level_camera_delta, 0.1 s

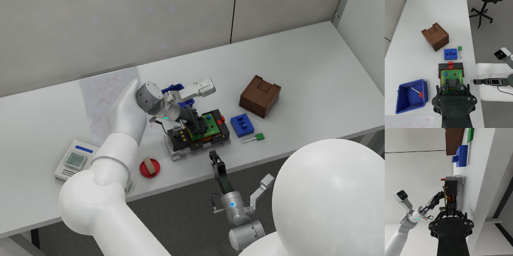R 61 1061 572, -32 0 95, 0 100 0, 11. L 25 1020 665, 60 77 22, 35 0 -94, 26. Camera 1119, 0 84 54, 100 0 0

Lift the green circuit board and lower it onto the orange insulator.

R500500500500500500501 L500507501500500500474
